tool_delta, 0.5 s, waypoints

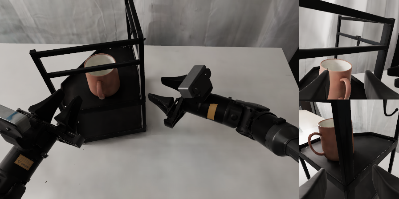R 25 468 369, -83 20 52, 53 1 85, 57. L -169 408 295, 43 -9 90, 89 -12 -44, 44. Camera 707, 0 81 59, 100 0 0

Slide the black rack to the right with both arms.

R500500500500500500499 L461428467513469514501
